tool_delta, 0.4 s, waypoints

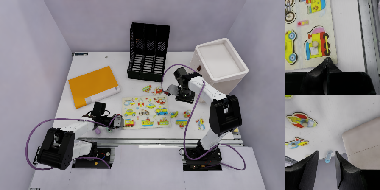R 274 859 463, 16 98 12, 27 -16 95, 31. L -133 932 331, 85 52 4, -4 14 -99, 0. Camera 957, -2 86 51, 100 2 0

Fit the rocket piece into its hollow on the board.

R504463519501508519499 L487504499500493497500
